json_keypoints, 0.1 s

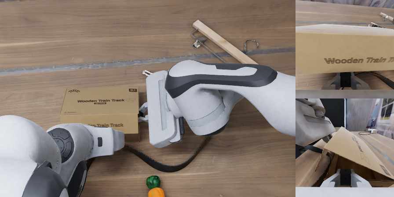R 554 -20 81, 3 84 -54, 100 -3 0, 0. L 498 116 78, 41 -12 -90, -9 -99 9, 0. Camera 41 2 1149, 47 -4 -88, -9 -100 0
{"right": {"points": [551.1, -121.1, 146.2, 544.2, -20.1, 81.0, 564.2, -20.8, 80.9]}, "left": {"points": [448.3, 131.1, 185.8, 497.1, 106.4, 78.5, 499.0, 126.3, 76.7]}}

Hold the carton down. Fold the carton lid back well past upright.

{"right": {"points": [554.0, -118.8, 134.4, 547.1, -17.0, 70.3, 568.9, -17.9, 70.3]}, "left": {"points": [452.1, 131.5, 179.7, 498.5, 105.5, 71.6, 500.7, 127.0, 69.5]}}
